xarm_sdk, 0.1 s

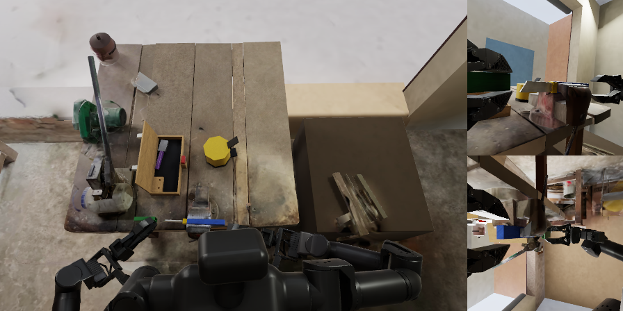R 217 0 148, 29 96 -1, 1 0 100, 43. L 240 293 155, 70 -71 0, -6 -7 -100, 32. Camera 17 -13 1265, 41 0 -91, -1 -100 0
right.set_servo_cartesian([217.2, 0.4, 148.5, 90.4, -0.8, 163.1])
right.set_gripper_position(356)
left.set_servo_cartesian([239.8, 292.7, 155.4, -89.9, -5.3, -135.2])
left.set_gripper_position(262)

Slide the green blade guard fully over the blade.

right.set_servo_cartesian([217.3, 0.3, 148.3, 90.3, -0.7, 163.2])
right.set_gripper_position(360)
left.set_servo_cartesian([239.5, 287.9, 151.5, -89.6, -3.1, -135.7])
left.set_gripper_position(169)
